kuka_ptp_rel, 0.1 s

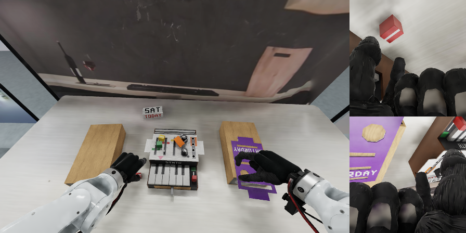R joints -128 -20 89 -121 -13 3 -7, 346 -219 152, 2 80 -60, -98 13 14, 33, tips -8 -120 185, -12 -169 184, -4 -125 121, 9 -128 111, 20 -126 100. L joints 87 -44 -45 -111 67 20 -22, 382 135 48, 0 -37 -93, 100 2 -1, 32, tips 0 120 187, -4 168 185, 1 124 124, 13 124 111, 23 124 101. Camera 162 -14 613, 67 1 -74, 1 -100 -1

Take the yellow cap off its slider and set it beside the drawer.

R: PTP_REL {A1 7.65, A2 -1.43, A3 -5.29, A4 1.11, A5 -5.59, A6 -2.20, A7 3.43}
R: GRIP(40.1)
L: GRIP(35.3)
